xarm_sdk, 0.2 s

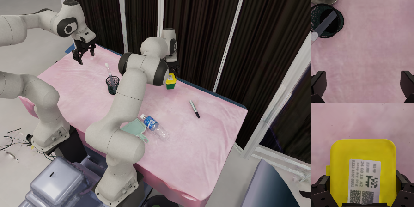R 661 -102 91, -20 -22 -95, -69 72 -2, 65. L 330 257 312, 0 0 -100, -100 -2 0, 85. Camera -312 -667 1160, 53 37 -76, 58 -82 0
right.set_servo_cartesian([661.1, -102.3, 90.8, -178.6, -17.4, -136.7])
right.set_gripper_position(650)
left.set_servo_cartesian([330.3, 257.2, 312.2, -179.7, -0.3, -88.8])
left.set_gripper_position(849)

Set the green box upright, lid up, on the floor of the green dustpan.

right.set_servo_cartesian([603.5, -103.9, 152.2, -180.2, -18.2, -139.7])
right.set_gripper_position(252)
